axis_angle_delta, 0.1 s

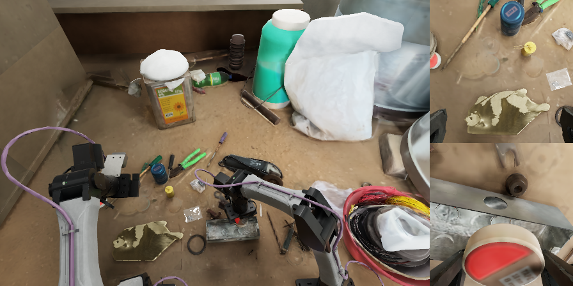R 240 -36 82, -14 -10 -99, 32 -94 5, 59. L 273 358 320, 48 0 -88, 0 -100 0, 90. Camera -61 72 916, 64 -2 -77, -3 -100 -1

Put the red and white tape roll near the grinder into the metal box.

right position: -0.6 0.9 1.2; rotation: 0.26 -0.16 -0.95 9.6; gripper: 5.1
